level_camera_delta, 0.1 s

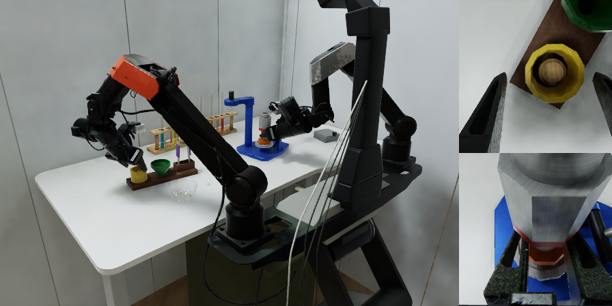R 130 422 1181, -58 42 69, 77 0 64, 23. L -281 439 934, 26 82 51, 89 0 -46, 67. Camera 501, 0 39 92, 100 0 0

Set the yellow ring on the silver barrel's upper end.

R500500500500500500489 L504508502500501499501
